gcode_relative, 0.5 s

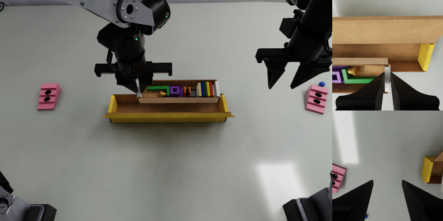R 258 -262 127, 1 0 -100, 1 100 0, 49. L 289 70 84, 20 -3 -98, 3 100 -2, 9. Camera -88 8 471, 62 -1 -78, -2 -100 0

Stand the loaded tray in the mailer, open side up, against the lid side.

T1 G91 G1 X0.0 Y0.0 Z0.0 A0.0 B0.0 C0.0 S49.7
T2 G91 G1 X-7.0 Y-1.4 Z-0.5 A-0.4 B-1.0 C0.6 S0.0
